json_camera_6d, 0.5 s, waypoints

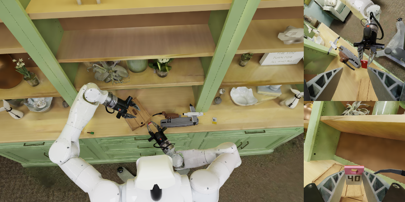R -12 157 1232, -58 -74 35, 80 -60 5, 29. L -94 72 1088, 75 40 53, -55 82 15, 45. Camera 1265, -2 -54 -84
{"right": {"position": [-0.012, 0.157, 1.232], "rotation": [-0.174, -0.303, -0.937, 0.799, -0.599, 0.046], "gripper": 0.029}, "left": {"position": [-0.094, 0.072, 1.088], "rotation": [0.374, 0.406, -0.834, -0.552, 0.820, 0.152], "gripper": 0.045}}

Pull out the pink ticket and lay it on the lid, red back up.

{"right": {"position": [-0.041, 0.126, 1.182], "rotation": [-0.105, -0.002, -0.994, 0.649, -0.758, -0.066], "gripper": 0.000}, "left": {"position": [-0.097, 0.073, 1.089], "rotation": [0.382, 0.402, -0.832, -0.550, 0.822, 0.145], "gripper": 0.045}}
